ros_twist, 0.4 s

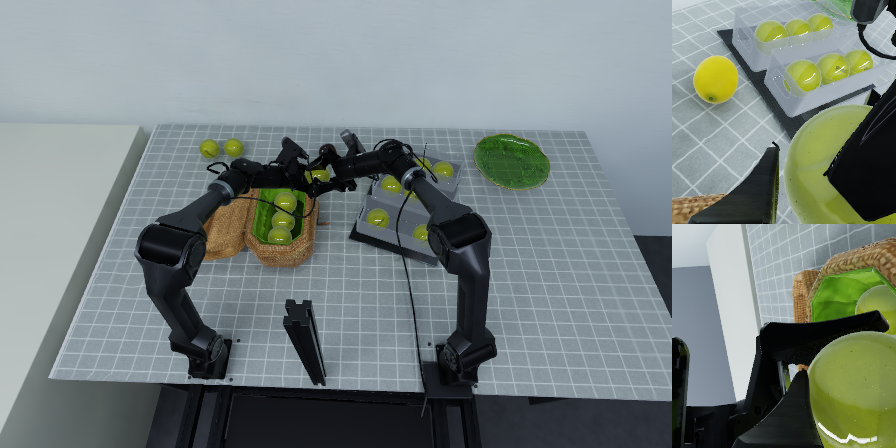R 422 53 207, 16 84 -52, -13 -50 -86, 61. L 417 46 201, 38 -77 -51, -77 -57 28, 85. Camera -166 -21 934, 52 2 -86, 3 -100 -1

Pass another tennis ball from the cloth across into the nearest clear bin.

right_twist: {linear: {x: -0.001, y: -0.069, z: -0.002}, angular: {x: -0.04, y: -0.01, z: 0.00}}
right_gripper: {position: 0.030}
left_twist: {linear: {x: -0.025, y: 0.057, z: 0.032}, angular: {x: 0.02, y: -0.01, z: 0.02}}
left_gripper: {position: 0.092}
